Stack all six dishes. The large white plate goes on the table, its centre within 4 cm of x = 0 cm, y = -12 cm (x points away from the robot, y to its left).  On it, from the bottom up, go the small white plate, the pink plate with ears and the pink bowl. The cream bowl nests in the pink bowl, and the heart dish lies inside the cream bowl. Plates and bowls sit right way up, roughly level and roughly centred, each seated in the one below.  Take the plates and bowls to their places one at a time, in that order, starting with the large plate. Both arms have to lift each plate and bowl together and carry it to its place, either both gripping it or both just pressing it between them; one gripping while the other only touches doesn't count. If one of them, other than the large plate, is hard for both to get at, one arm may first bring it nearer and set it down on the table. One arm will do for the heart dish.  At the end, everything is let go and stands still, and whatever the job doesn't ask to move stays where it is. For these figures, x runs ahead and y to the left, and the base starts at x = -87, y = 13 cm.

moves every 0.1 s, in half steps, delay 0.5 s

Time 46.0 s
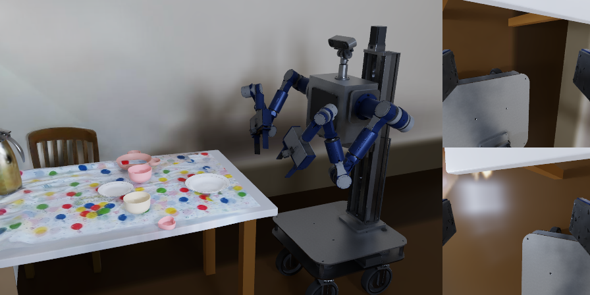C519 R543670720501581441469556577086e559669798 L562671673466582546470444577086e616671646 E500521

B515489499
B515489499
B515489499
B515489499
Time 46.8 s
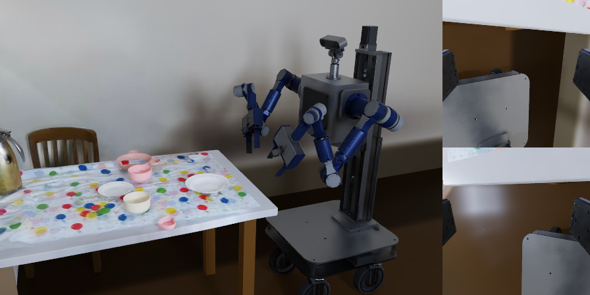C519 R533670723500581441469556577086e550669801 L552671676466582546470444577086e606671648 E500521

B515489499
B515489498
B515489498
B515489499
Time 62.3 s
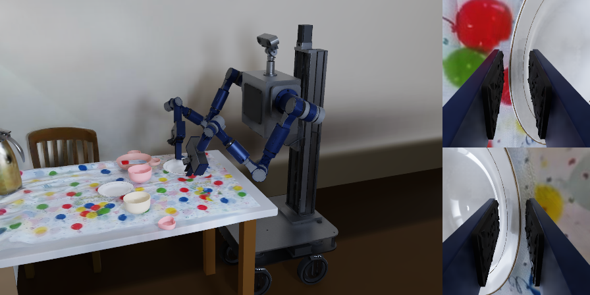C519 R443695754504580440471558576024e481676838 L458694712466581548472442577022e538678676 E500521

R497482503 L430462450495464509512
R499490502 L416478448494450513500
R499494502 L415492447493442514500
R500494500 L422500452493442514500
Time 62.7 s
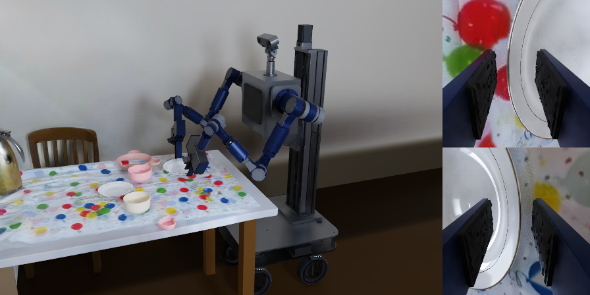C519 R443692755504580441471558576028e480676838 L458691711466581548473443577027e537677676 E500521

R500494500 L427502455493442514500
R500494500 L428502456493442514500
R500496500 L428502456493442514500
R500496500 L425504453493442514500
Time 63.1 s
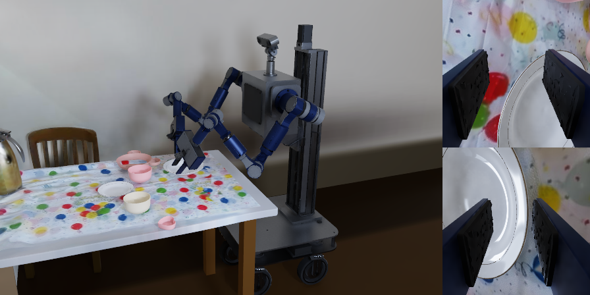C519 R443688756504580441471558576028e478674837 L443685700448579531454443568039e533674677 E500521

R500494500 L422506452491444514500
R500494500 L427508455492454510500
R500496500 L433508462495462509500
L452508473495476507500
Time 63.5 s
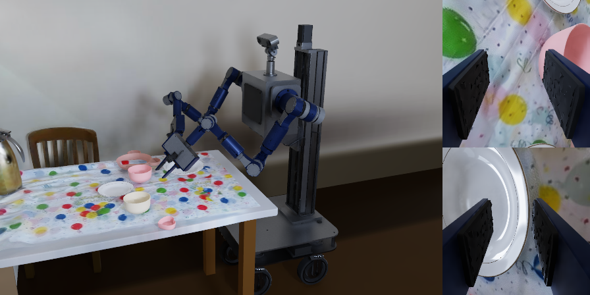C519 R442687756504581441471558576028e478673837 L427685689433574499433440544039e533674686 E500521

R500498500 L470508483496488505500
L486506491499494502500
hold
hold
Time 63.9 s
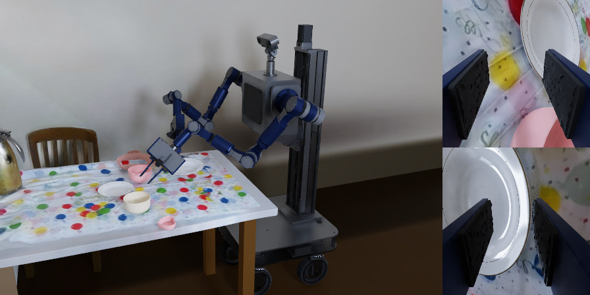C519 R442686757504581441471557577028e477673837 L411689680433567468426435519039e527668693 E500521

hold
hold
L494506487500500500477
L487512476500500500477
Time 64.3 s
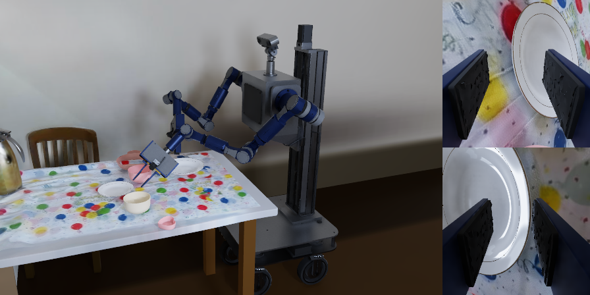C519 R442686757504581441472558577028e477673837 L406690676434565461426434514039e523664694 E500521

L481518474500500500495
L475522474
L481518483
L486512491
L491504495499500502483
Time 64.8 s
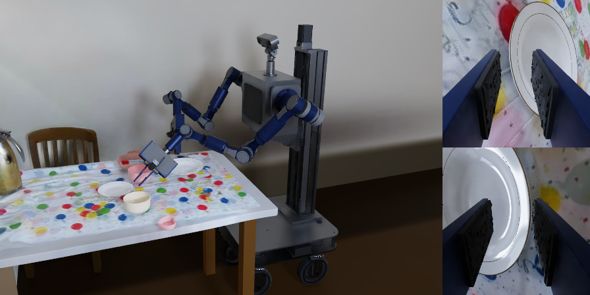C519 R442686757504581441472558577028e477673837 L405691675434565462427434514019e523663693 E500521

L499500497499500502483
L500500500500502500495
L500500500501500498495
L501500498500500500495
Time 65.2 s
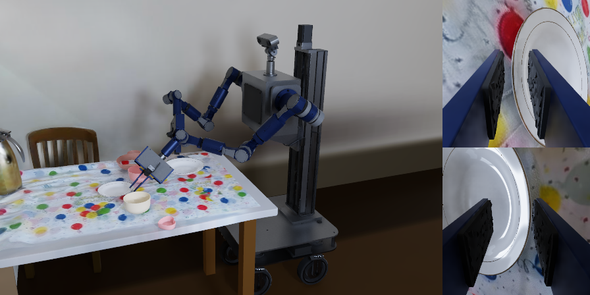C519 R442686757504581441472558577028e477673837 L400696671434565462426434514016e521661691 E500521

hold
hold
hold
hold
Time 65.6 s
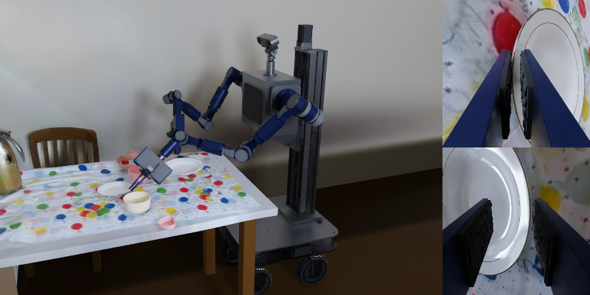C519 R442686757504581441472558577028e477673837 L399695670433564462428432514005e521661690 E500521

L517500495
L534498488
L559502482
L580504483
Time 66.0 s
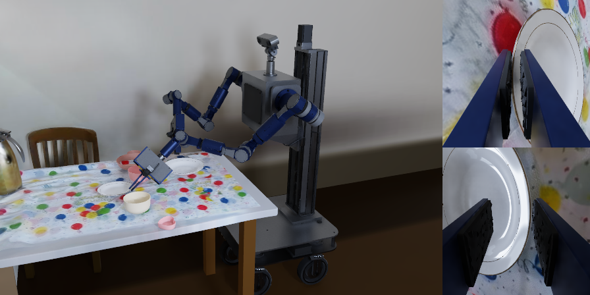C519 R442686757504581441472558577028e477673837 L399695670433564462428432514005e521662690 E500521

L595508488
L601508495
L601506501
L602506506
L600510509e572540525
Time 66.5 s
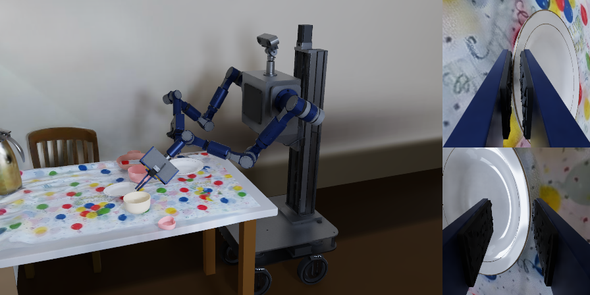C519 R442686757504581441472558577028e477673837 L409694667433563462428432514005e528669689 E500521

L598508511e570534529
L581506511
L566506512
L546504508
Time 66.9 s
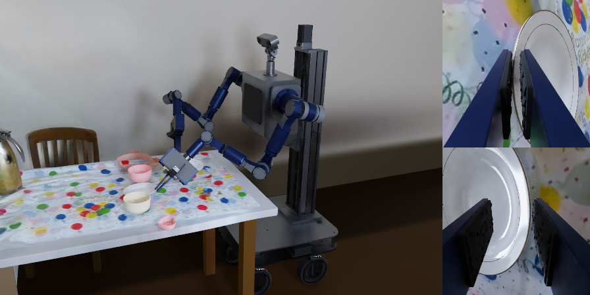C519 R442686757504581441472558577028e477673837 L430694666433563462428432513004e543682690 E500521

L532504505
L516502503
L504502501
hold
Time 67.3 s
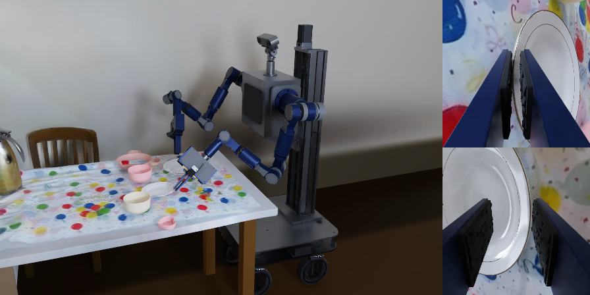C519 R442686757504581441472558577028e477673837 L449694669433563462428432513004e556688694 E500521

hold
L500500500499500497524
L500500500499500497524
L500496500502500501510
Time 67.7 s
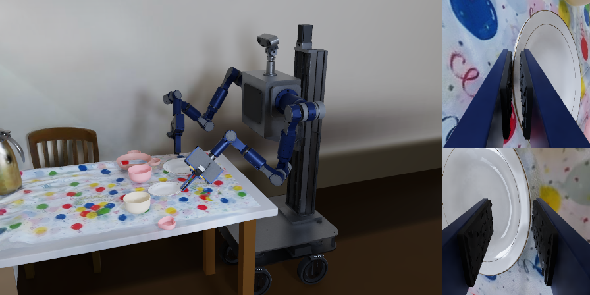C519 R442686757504581441472558577028e477673837 L454694669433563462428432513004e561690695 E500521

L500492500
R499494496 L505474498
R500490494 L510456495500502500500
R496482450503506503512 L494454481501524498512
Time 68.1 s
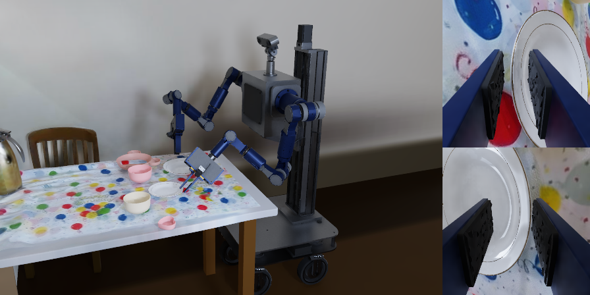C519 R442686757504581441472558577028e477673837 L455695669434564461427434514022e561690695 E500521

R492476406504512508512 L480460467502544494512
R493478398502512511500 L478468467505554493500
R494488403502512511500 L478476465503558491500
R494492407502514511500 L480478468503558491500
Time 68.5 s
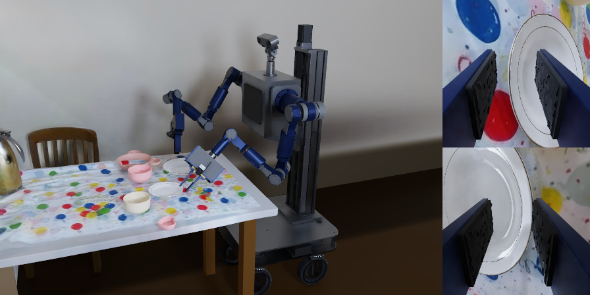C519 R442685756504580441472558577028e477672835 L456692669434565462426434515027e559689693 E500521

R495492411502514511500 L479480469503558491500
R495496411502514511500 L479484469503560491500
R493500411502514511500 L480486472505560491500
R494506409502512511500 L478492471505558491500e459422422
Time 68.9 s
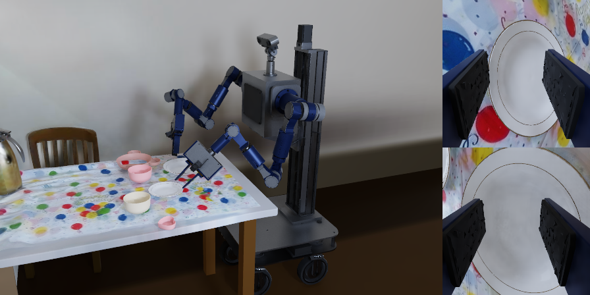C519 R441681738494582443475555580040e477666824 L452685664429569488433438540039e552686679 E500521

R492512406503512510500 L476498473503556492500
R490526418503512510500 L477510481503546492500
R491536429503510510500 L477524488503538492500
R494536456502504505500 L484526497501524496500
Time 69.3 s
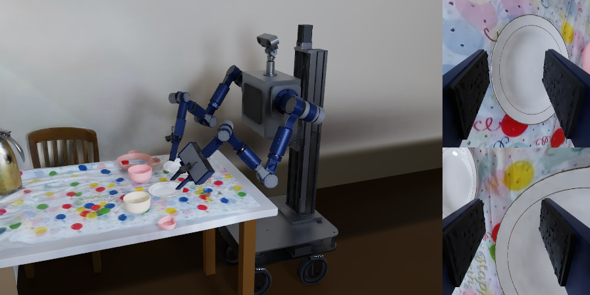C519 R439681718481582446480551584040e481659812 L448683658438575522453442567039e544675656 E500521

R496530480501502503500 L490524503501512496500
R495512490 L495514502
hold
hold
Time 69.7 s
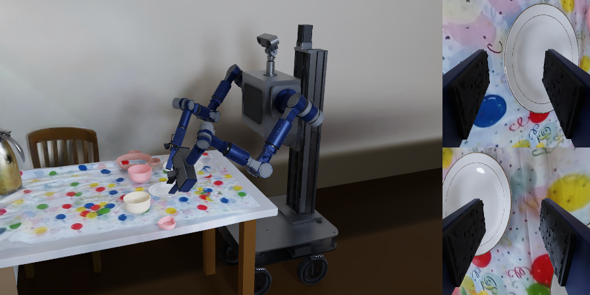C519 R437685700470581450485548586040e485650801 L444686652457578545480443579039e536659642 E500521

hold
hold
R489516490500500500481 L488514511502500501479
R477530479500498500481 L476530521501500503479
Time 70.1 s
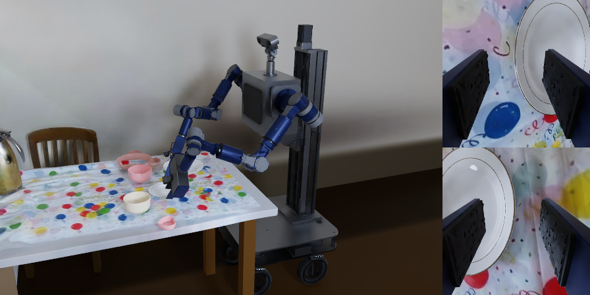C519 R436691695467581451486547587040e487647798 L442691652463579549486443581039e532653641 E500521

R481530481500498500495 L480530521500498500495
R488524485 L486526516
R494512492500500500479 L493512508500500500481
R499500497500500500479 L499502502500500500481
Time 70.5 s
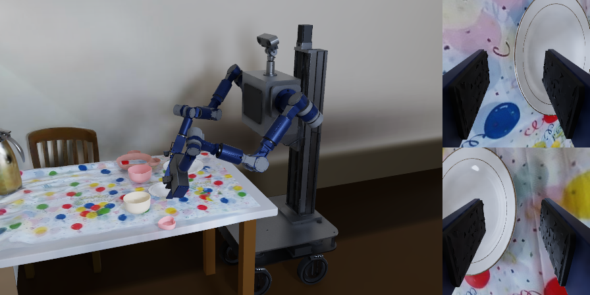C519 R435691694467581451486547587033e487646797 L442691653463578550486442581031e532653641 E500521

R500500500502498501490 L500500500500500500493
R500500500502498501490 L500500500500500500493
R502500501502498501490 L500500500500500500493
hold
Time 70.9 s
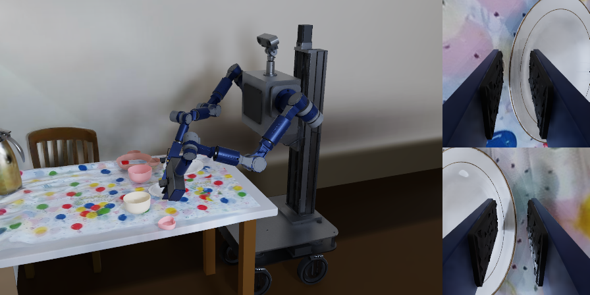C519 R432697691467581451486548587017e486641795 L438696657462578550486442580012e531654644 E500521

hold
hold
hold
R501482504 L501480504
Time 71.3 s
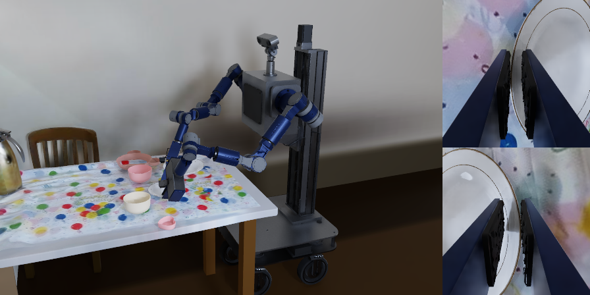C519 R431696691467581451487548587012e486639795 L438696657462578550486442580007e530654644 E500521

R502464507 L502462507
R506460538499496502490 L512458538499498502493
R514458568499494502490 L521458569499496502493
R520474589500492500490 L528472590500494500493
R519482598500490500490 L529480599500492500493
R519488598500490500490 L530488602500492500493
R518490600502490501490 L532490602500492500493
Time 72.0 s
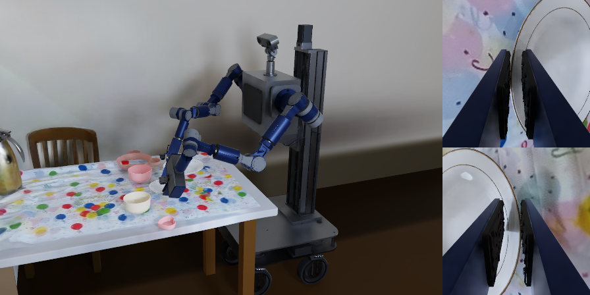C519 R432691693467581451486548587012e485642796 L438691659462578550485442580007e531655645 E500521

R518494600502490501490 L532494602500492500493
R518498600500490500490e502548560 L530496602500492500493
R517506597500492500490e506546561 L529502599500492500493
R520508594500492500490 L529508599500494500493
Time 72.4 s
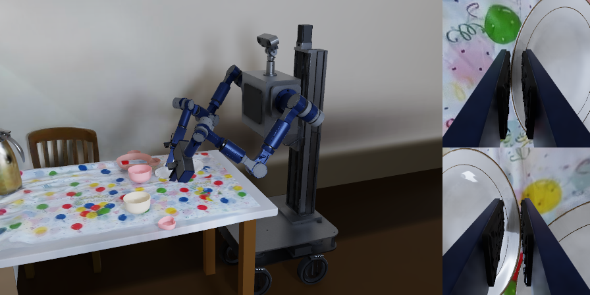C519 R436684711470580448481548586012e483658808 L444685678459578547480442579007e533665653 E500521

R515520577502494501490 L523520578500496500493
R511532559502496501490 L517530559500496500493
R507534530 L510532531
R501530509 L506530508
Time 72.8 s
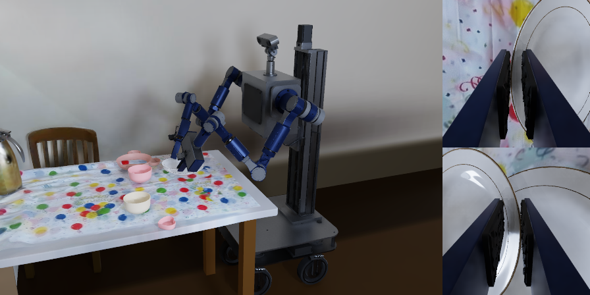C519 R439683730473580447475548584012e482668820 L450683698456578544475442578007e535672664 E500521

R499514502 L502516501
R500504500
hold
hold
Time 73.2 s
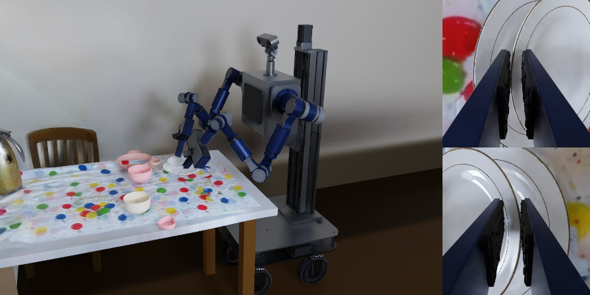C519 R443688748476581446472547583012e484676834 L455688716454578542472442577007e539678675 E500521

R500494500500498500518 L500494500500500500521
R500490500500498500518 L500490500500500500521
R500492500498502499509 L500490500500500500510
R500492500 L500494500
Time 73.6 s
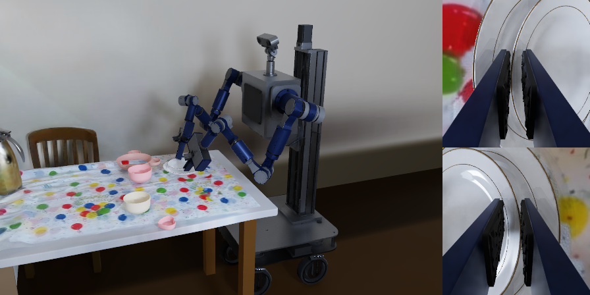C519 R443691749476581446472547583011e485678836 L456691716454578542472442577007e541680676 E500521

R485480507 L491482501500498500500
R471468515498500499500 L482468502500496500500
R428470530494494504512 L457470515500488500512
R395476542491490507512 L431476527502480501512
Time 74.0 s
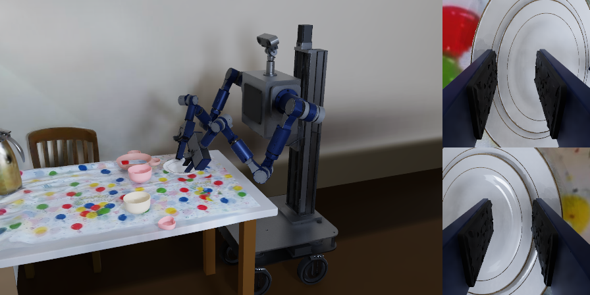C519 R444690748477581446469547583028e484677836 L455690716454578542472442577027e540679676 E500521

R377480548488488511500 L421480532501476503500
R375484549487484512500 L418484535499472502500
R372488551487484512500 L418488535500470500500
R373490547487484512500 L418488535502468501500
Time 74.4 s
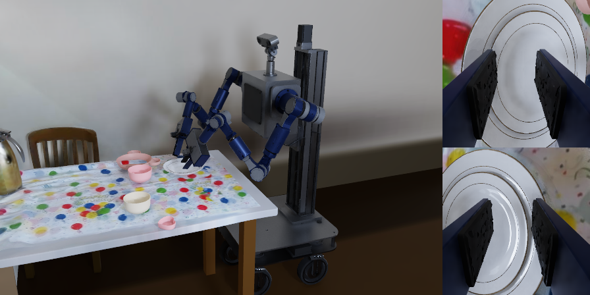C519 R438686751477580444466547581033e481675837 L452686717453578541470443576031e536677677 E500521

R372494544488484511500 L415492536501470503500
R372496544486486510500 L415496538499472502500
R389504533489490507500 L423506532500478500500
R405514522492492504500 L431516527499484502500
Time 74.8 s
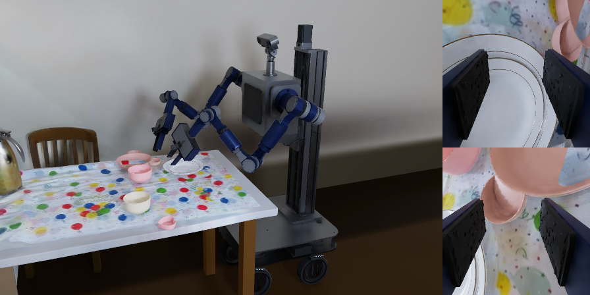C519 R412682760477573435451549572040e471670847 L435683723446578531455442568038e528670686 E500521

R439518506495496502500 L455522518499490502500
R470524496 L473522512502496501500
R489512496 L488514504
R498502499
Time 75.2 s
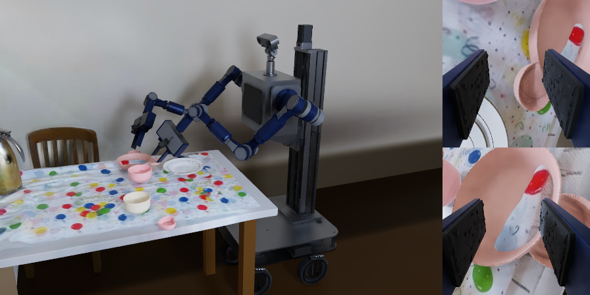C519 R385682770480565426437549560040e461661852 L417683731440578518442442557038e521661697 E500521

hold
hold
hold
R497506484498500499486 L494508500498500499487
